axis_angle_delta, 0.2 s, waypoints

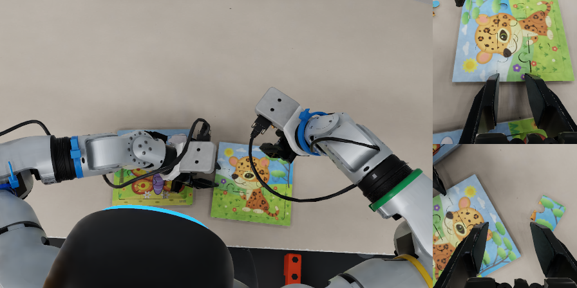R 296 -113 44, 22 44 -87, 88 -47 -1, 49. L 217 -18 14, 2 -74 -67, -100 -2 0, 29. Camera 64 -44 672, 31 4 -95, 14 -99 0

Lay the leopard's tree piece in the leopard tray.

right position: 2.3 -0.8 0.6; rotation: 0.37 -0.30 -0.88 12.0; gripper: 4.9
left position: -0.5 0.6 -1.0; rotation: 0.76 0.62 0.18 2.5; gripper: 3.0
